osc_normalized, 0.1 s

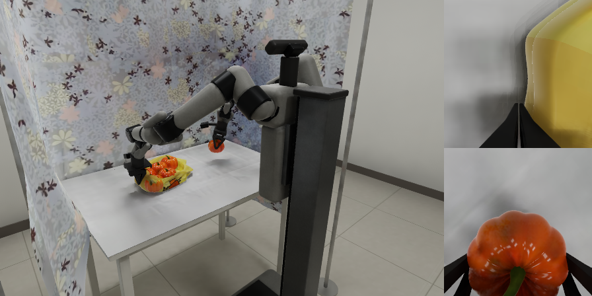R 512 -111 100, 16 18 -97, 75 -67 0, 77. L 482 352 40, 17 -1 -99, -2 -100 0, 1. Camera -634 803 616, 72 -60 -34, -64 -77 0

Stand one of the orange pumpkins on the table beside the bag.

[0.002, -0.100, -0.046, 0.003, 0.007, -0.022, -0.47, 0.000, 0.000, 0.000, 0.000, 0.000, 0.000, 1.00]
